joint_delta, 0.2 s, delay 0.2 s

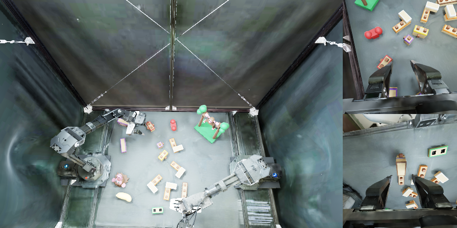R joints 26 18 -3 0 74 -57, -190 -77 112, 0 0 -100, 12 99 0, 51. L joints 57 1 31 -47 53 98, 232 165 108, -16 -61 -77, -97 26 0, 46. Camera -223 8 1241, 45 -1 -89, 1 -100 2

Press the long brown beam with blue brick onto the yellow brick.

R500525540499435501501 L500500500500500500501
